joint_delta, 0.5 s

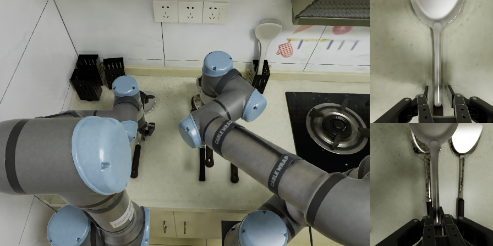R joints -50 -78 -128 -64 90 40, 362 -120 143, 0 0 -100, 0 -100 0, 14. L joints -87 -93 -138 -39 90 3, 378 140 21, 0 0 -100, -1 -100 0, 38. Camera -157 -55 994, 53 2 -85, 4 -100 0

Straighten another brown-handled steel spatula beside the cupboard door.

R505496500505500506486 L519582535384500519501
